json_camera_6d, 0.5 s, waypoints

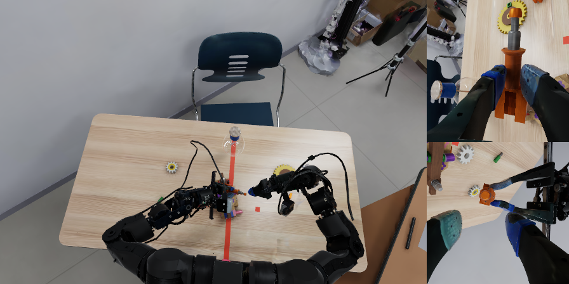R 133 163 1016, -75 31 58, -58 11 -81, 37. L 65 170 1055, 80 -8 59, -6 97 22, 14. Camera 1249, 1 -44 -90
{"right": {"position": [0.133, 0.163, 1.016], "rotation": [0.315, 0.945, -0.094, -0.576, 0.111, -0.810], "gripper": 0.037}, "left": {"position": [0.065, 0.170, 1.055], "rotation": [0.597, 0.212, -0.773, -0.062, 0.974, 0.220], "gripper": 0.014}}

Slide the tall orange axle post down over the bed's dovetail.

{"right": {"position": [0.127, 0.166, 1.023], "rotation": [0.314, 0.944, -0.106, -0.568, 0.097, -0.817], "gripper": 0.029}, "left": {"position": [0.064, 0.171, 1.056], "rotation": [0.602, 0.216, -0.768, -0.068, 0.973, 0.220], "gripper": 0.000}}
